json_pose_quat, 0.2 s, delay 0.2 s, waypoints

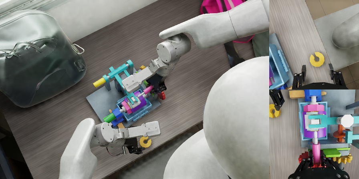R 347 -48 115, -1 26 -97, 100 6 0, 15. L 219 79 61, -16 -48 -86, -94 33 -1, 53. Camera 52 198 1220, 27 -16 -95, -51 -86 0
{"right": {"position": [0.347, -0.048, 0.115], "rotation": [0.094, -0.680, -0.722, -0.091], "gripper": 0.015}, "left": {"position": [0.219, 0.079, 0.061], "rotation": [0.210, 0.556, -0.789, 0.155], "gripper": 0.053}}

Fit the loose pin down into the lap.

{"right": {"position": [0.346, -0.045, 0.115], "gripper": 0.000}, "left": {"position": [0.217, 0.079, 0.057], "rotation": [0.210, 0.558, -0.788, 0.152], "gripper": 0.054}}
